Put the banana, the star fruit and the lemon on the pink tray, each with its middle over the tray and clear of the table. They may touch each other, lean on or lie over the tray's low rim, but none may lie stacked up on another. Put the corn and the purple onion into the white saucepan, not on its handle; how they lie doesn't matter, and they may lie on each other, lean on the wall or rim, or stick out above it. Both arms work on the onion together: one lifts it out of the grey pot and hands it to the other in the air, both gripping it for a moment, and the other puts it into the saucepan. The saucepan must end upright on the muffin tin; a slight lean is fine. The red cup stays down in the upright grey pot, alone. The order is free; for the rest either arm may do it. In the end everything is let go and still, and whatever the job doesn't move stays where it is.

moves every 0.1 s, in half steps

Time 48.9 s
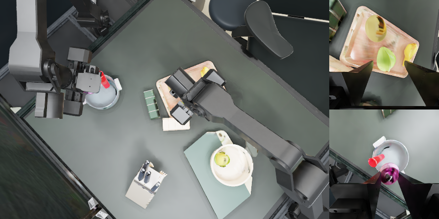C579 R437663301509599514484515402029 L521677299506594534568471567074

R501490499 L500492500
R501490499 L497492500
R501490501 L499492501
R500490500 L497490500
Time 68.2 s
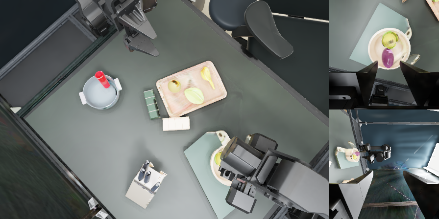C579 R493602304566496425497400503071 L548656239501600498544502590051

L501470499
L501472499
L500474500
L500484500
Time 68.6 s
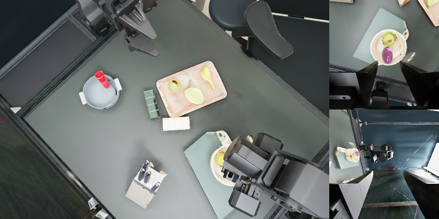C579 R493602304566496425497400503071 L548651239500600498544502590051

L500496500
hold
hold
hold
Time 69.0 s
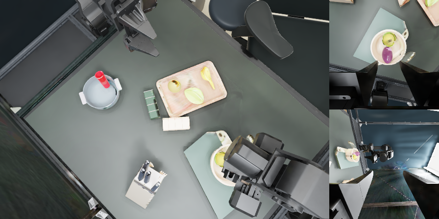C579 R493602304566496425497400503071 L548651239500600498544502590051

hold
hold
hold
hold
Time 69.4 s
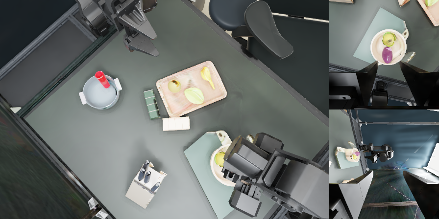C579 R493602304566496425497400503071 L548651239501600498544502590051

hold
hold
hold
hold
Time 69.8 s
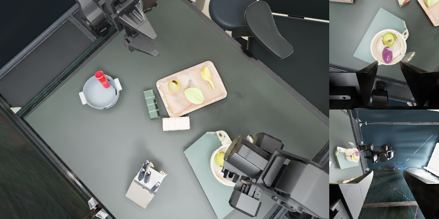C579 R493602304566496425497400503071 L548651239501600498544502590051

done
